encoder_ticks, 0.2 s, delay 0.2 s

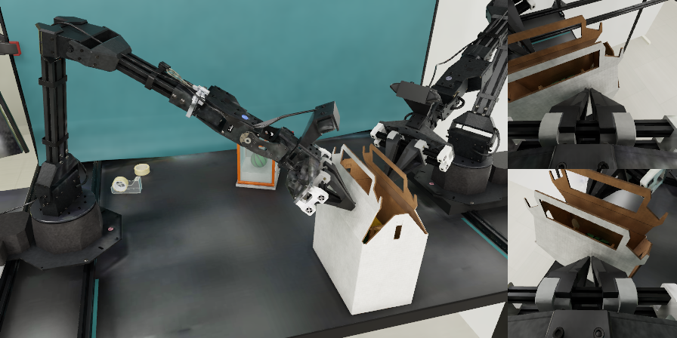R joints 28 -24 51 -1 9 2, -176 -146 202, -39 71 -59, 88 48 -1, 0. L joints -26 11 16 3 7 -4, -239 -36 201, -35 -75 -56, -91 42 2, 0. Camera -811 277 627, 84 -21 -49, -24 -97 0
2372,1773,2629,2040,2153,2066,0,1752,2178,2225,2084,2132,1998,0

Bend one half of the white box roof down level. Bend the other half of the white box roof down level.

2349,1846,2551,2065,2223,2030,0,1768,2247,2093,2060,2270,2029,0
